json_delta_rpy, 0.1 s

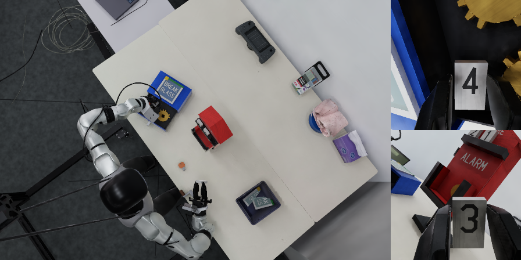R 233 -127 142, 56 77 30, 53 -61 59, 27. L 284 289 41, 49 -5 -87, -87 -8 -48, 26. Camera 229 -99 1504, 9 12 -99, 80 -60 0

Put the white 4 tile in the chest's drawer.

{"right": {"grip": 0.16}, "left": {"grip": 0.20}}
